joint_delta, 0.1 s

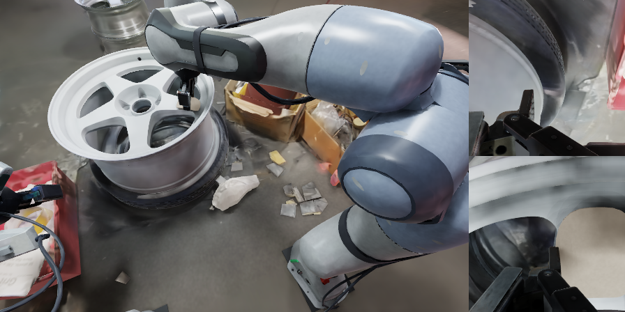R joints 0 -2 21 -106 8 110 -43, 531 -64 383, 6 14 -99, -89 46 1, 53. L joints 4 -62 6 -160 2 125 7, 347 353 377, 44 0 -90, -1 100 0, 88. Camera 2 -2 869, 50 -20 -84, -38 -93 0

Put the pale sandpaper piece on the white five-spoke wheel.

R503505506498496519510461
